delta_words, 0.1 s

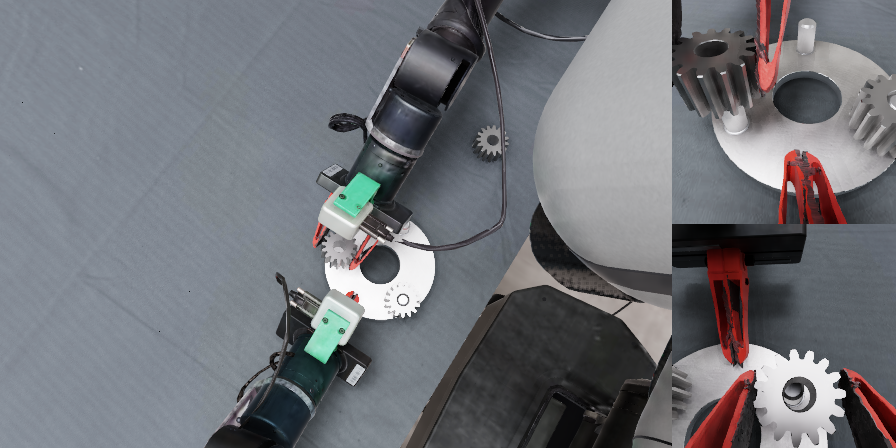R 5 658 151, -44 62 -66, -83 -1 55, 42. L 17 691 89, 46 50 73, 84 2 -54, 0. Camera 708, 0 96 26, 100 0 0

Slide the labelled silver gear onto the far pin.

R left 1 down 4 near 3 tipaway 0 close 42 L left 1 down 9 near 7 tipnear 2
